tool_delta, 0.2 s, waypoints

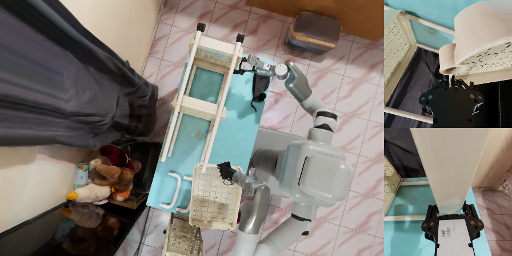R 211 1483 404, -89 37 26, 28 0 96, 48. L 130 1424 -129, -52 81 29, -9 29 -95, 3. Camera 1648, -1 100 5, 100 1 0

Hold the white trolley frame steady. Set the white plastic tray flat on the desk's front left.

R500500500500500500456 L551499537486500514497
